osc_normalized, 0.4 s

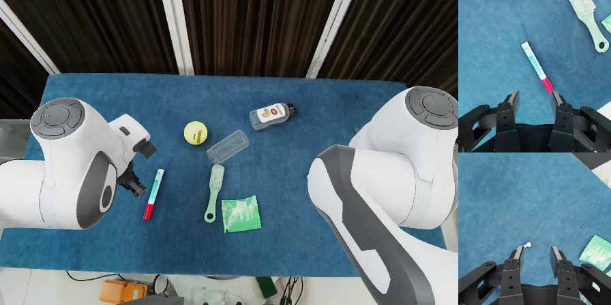R 397 -241 207, 1 0 -100, -65 76 -1, 34. L 362 229 171, 2 -1 -100, -61 -79 -1, 42. Camera 181 -6 873, 36 2 -93, 8 -100 1

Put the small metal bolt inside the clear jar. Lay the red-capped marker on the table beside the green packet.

[0.165, 0.009, -0.197, -0.011, 0.008, -0.436, 0.21, 0.060, -0.051, -0.282, 0.003, 0.007, 0.440, 0.02]
